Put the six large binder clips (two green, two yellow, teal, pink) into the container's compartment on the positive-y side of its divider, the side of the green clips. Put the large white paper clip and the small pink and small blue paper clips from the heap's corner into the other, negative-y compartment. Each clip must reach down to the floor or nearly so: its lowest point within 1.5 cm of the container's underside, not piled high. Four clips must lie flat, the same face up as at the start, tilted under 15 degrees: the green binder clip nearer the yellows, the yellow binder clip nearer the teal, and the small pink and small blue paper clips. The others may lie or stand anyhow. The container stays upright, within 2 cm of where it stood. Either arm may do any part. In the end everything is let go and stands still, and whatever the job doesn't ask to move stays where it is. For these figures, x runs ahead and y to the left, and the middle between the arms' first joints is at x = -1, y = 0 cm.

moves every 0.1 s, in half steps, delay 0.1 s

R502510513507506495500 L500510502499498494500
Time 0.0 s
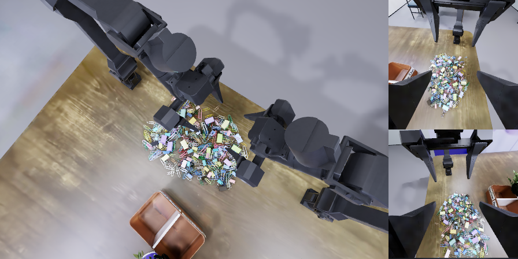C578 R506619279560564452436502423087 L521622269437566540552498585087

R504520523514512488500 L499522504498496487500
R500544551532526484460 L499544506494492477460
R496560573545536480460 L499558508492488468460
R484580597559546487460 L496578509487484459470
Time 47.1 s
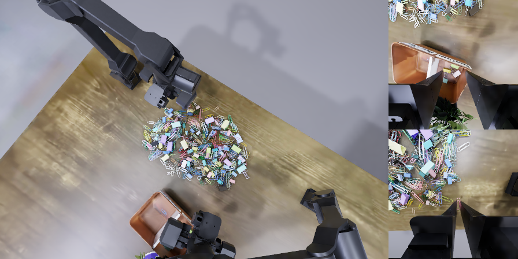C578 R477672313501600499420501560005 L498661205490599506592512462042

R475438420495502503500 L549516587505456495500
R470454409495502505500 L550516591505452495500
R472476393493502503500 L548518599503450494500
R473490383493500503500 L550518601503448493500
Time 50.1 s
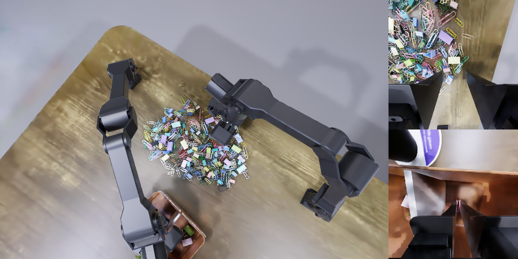C578 R466683208494598483422506563005 L528674287501600500558500582042

R500500500502500500516 L493518505500498500500
R500496502500500500508 L490534508500496498500
R500494500 L488542510500496500500
R500472500494500499500 L493544507
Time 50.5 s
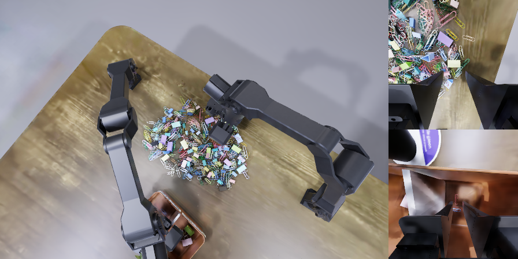C578 R465682209494598483422506563019 L527679288500600500556500583042

R500452500490500498500 L497542504
R496436509491498492500 L500532502
R489426514494498487500 L500526502
R487424524500496480500 L500514502
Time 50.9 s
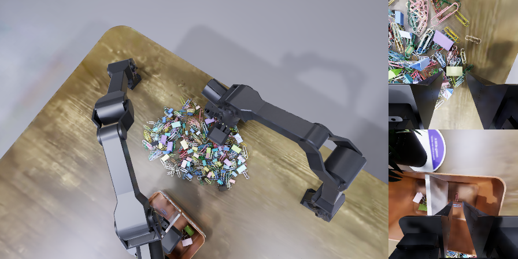C578 R465673209497597478422512562019 L526686289500600500556500583042

R484428532504496476500 L500508500
R485448528504496480500 L500504498498498498481
R488464522503498484500 L500502500500498500481
R494484511501498492500 L500500502500500500493
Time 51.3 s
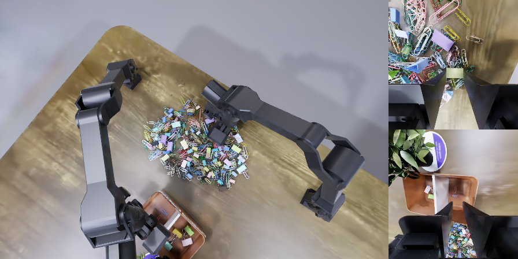C578 R462660214511597479424522561019 L526687288501600500555500583030

R499492504 L500502500500500500495
L498500500500500500495
L500502498500500500495
L500500502500500500505
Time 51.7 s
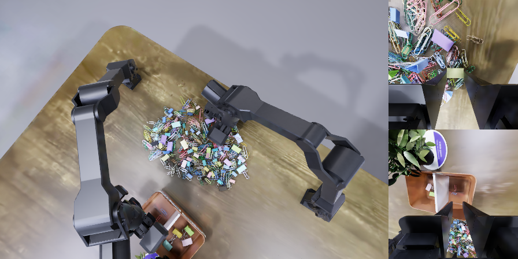C578 R462658215514597480424524560019 L526687289500600500555500583029

hold
hold
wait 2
L500488500
L500478500
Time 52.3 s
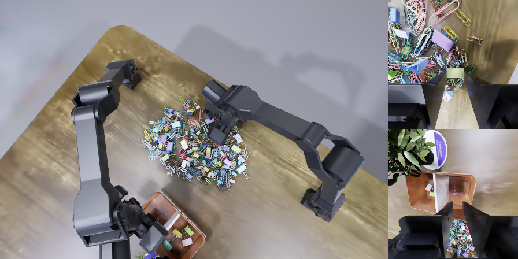C578 R462658215514597480424524560019 L526687289501600500555500583029

L502452498
L503434496
L501418482500506500500
L500416465498512500500
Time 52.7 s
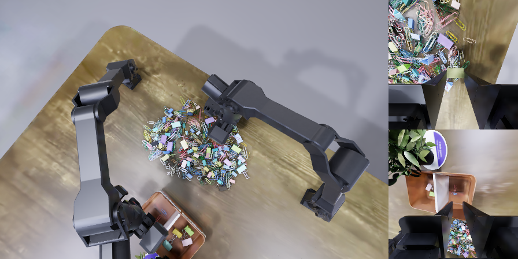C578 R462658215514597480424524560019 L526677288501600500555500583029

R498502510502498500500 L497418438496522499500
R496504522502496502500 L497422420494528499500
R495510546501488504500 L493440399492536500500
R494514564501484506500 L489454388492542500500
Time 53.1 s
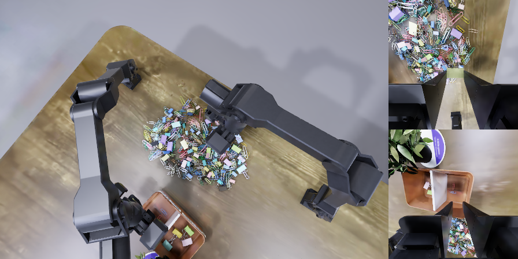C578 R461659218514597481422522559019 L525661275501600497568501573029

R496518587502478509500 L483478375490548498500
R498520597502474509500 L476494367489550496500
R506522607502468511500 L469502362489554494500
R511524612502466511500 L461500360489556494500
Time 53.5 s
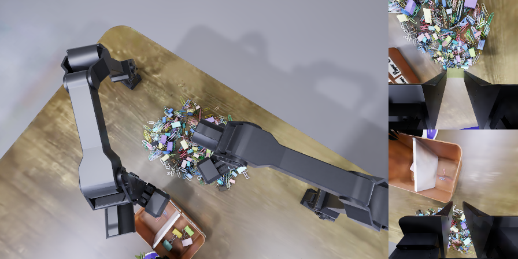C578 R461661236512598484413518546019 L521657250502600492588502547029

R525526615504464511500 L455498361489558494500
R534526612504462511500 L448498364487560493500
R547526607506462511500 L439498370487558491500
R556526602506460509500 L434496375488558490500
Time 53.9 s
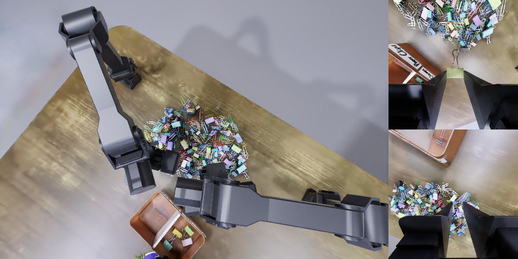C578 R466666258508599489403510522019 L511657223502599485600500508029

R568524592504460509500 L430496385490554488500
R577524586504462509500 L429496393490552488500
R586520571505464507500 L428514407490548490500
R588518562507466505500 L431528416492544490500
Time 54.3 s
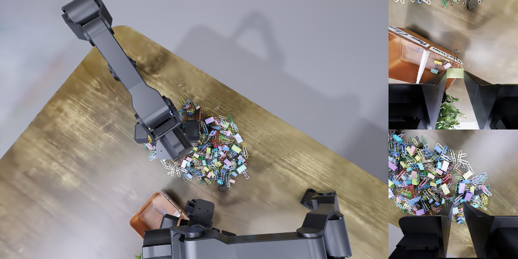C578 R480670276504600494400504495019 L497657200502598479595492471029

R586518551505470505500 L436548431491538494500
R586516543505472505500 L444554442490534498500
R573514532505476505500 L455560459492526499500
R565512523504480503500 L465558469496518497500
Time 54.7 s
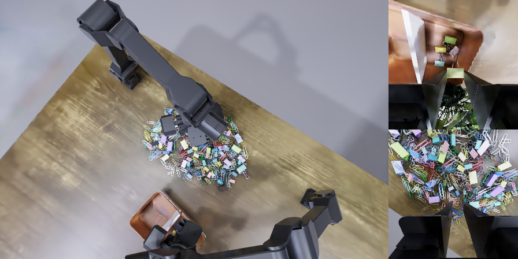C578 R499674287501600499404501473019 L484669186499596473583486446029

R542510514502488500500 L483550484499508494500
R525508509500494500500 L493544495501502492500
R509504504 L498530500
L498520500
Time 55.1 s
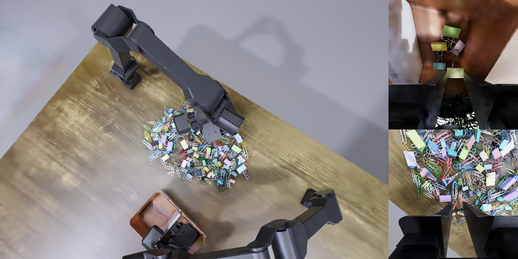C578 R505675289501600500406500467019 L482677184501596473581483443029

L500512500
hold
hold
hold
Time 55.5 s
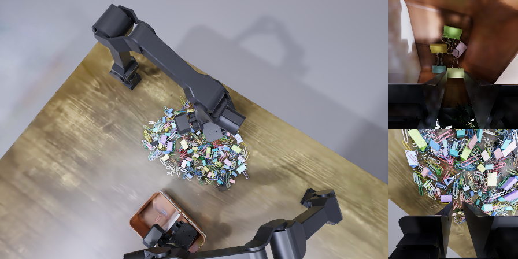C578 R505675289501600500406501467019 L482679184502596473581483443029

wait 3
R501508496 L500500500500500500514
R505514493500498500500 L500500500500500500508
R508524489 L500496500
R509530487502496502500 L500492502500500500494
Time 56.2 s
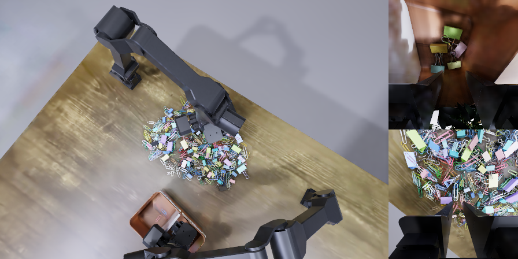C578 R506677288501600500406501467019 L482679184502596474581483443036

R506534491 L500470500500500502506
R503534494 L500452500499500506500
R500532498 L509434508508502512500
R500528500 L519428518517504516500
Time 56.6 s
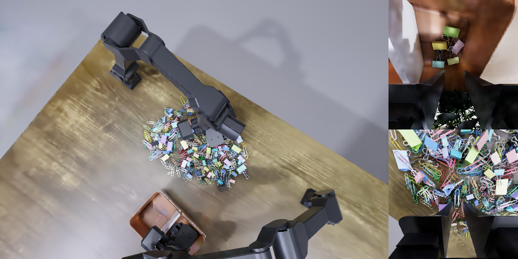C578 R507684286500600500406500465019 L482672184499596474581485444036

R500520500 L529438530534504515500
R500516500 L538448538545504509500
R500508500 L532470535542504504500
L525488527534504502500
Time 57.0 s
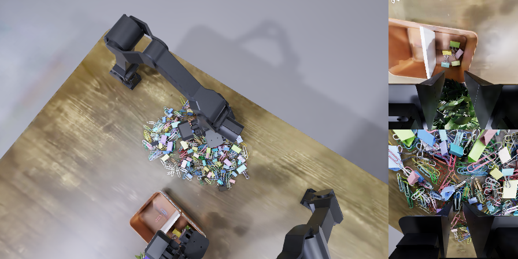C578 R507688286500600500406500465019 L487660190490599497581506442036

R498502502500500500487 L512500514516502503500
R500502502500500500487 L503502505
hold
hold
